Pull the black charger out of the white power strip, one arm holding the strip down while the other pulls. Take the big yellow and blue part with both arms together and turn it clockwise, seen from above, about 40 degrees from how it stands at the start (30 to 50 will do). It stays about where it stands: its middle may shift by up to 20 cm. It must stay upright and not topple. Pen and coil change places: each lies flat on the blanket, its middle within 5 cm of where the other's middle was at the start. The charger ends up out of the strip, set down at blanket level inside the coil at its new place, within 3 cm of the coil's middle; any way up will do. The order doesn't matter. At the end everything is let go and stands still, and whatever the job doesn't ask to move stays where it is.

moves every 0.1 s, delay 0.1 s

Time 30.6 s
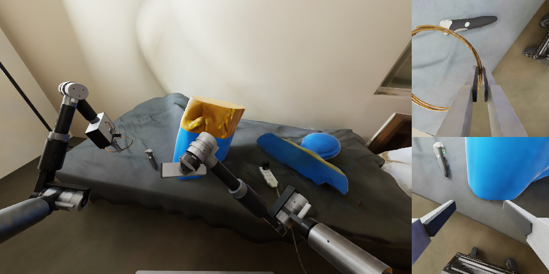C536 R481625352478585549598521508066e563620303 L399614378519598508538500407006e373607315 E500536

R541506493478521511500e523502509
R543502491478522511500e525502509
R544498490479522510500e526502508
R543496490480520509500e525502507
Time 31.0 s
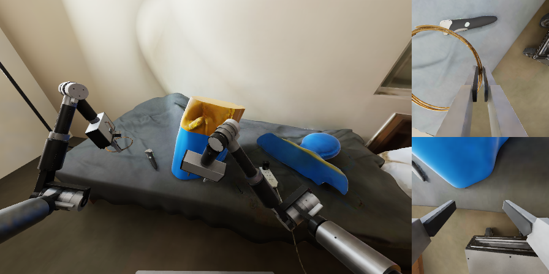C536 R498626347476593526589532468066e572621306 L399614378519598508538500407006e373607315 E500536

R541494490482519507500e524501506
R537493490484517506500e522501505
R531492492488513505500e518500504
R524494494491510503500e513500503
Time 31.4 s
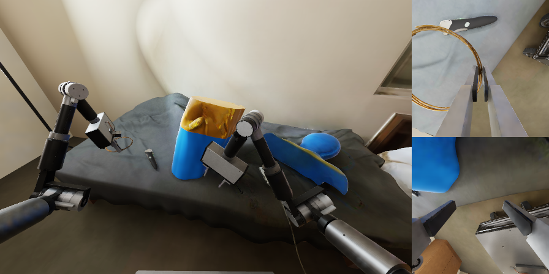C536 R511623343473595512578530445066e579621308 L399614378519598508538500407006e373607315 E500536

R514496497495506501500e507499502
R505498499e503499501
hold
hold
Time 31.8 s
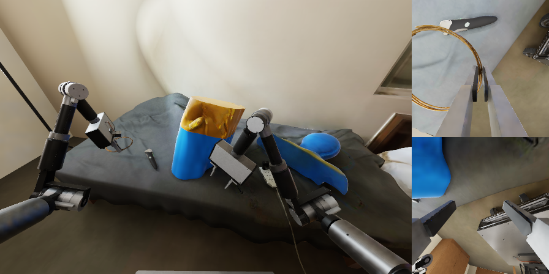C535 R513618343472596509575528440066e581617310 L397610378519598508539500408006e372603315 E500536

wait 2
R503502503498501500500e503499501
R511506510495503499500e510498504
R523511520492506499500e519495507
R534514528488509499500e527492510
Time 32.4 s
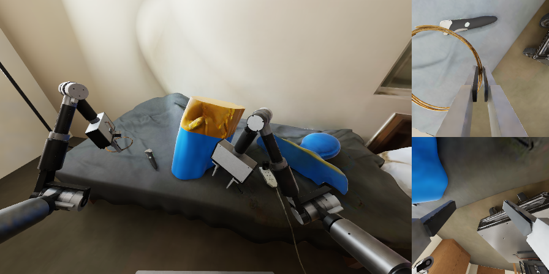C535 R518621346474596503573522435066e586616312 L397610378519598508539500408006e372603315 E500536

R545515534484512499500e534489512
R555514538482515501500e540486512
R562511539481518503500e545484511
R567508538481520504500e546482509
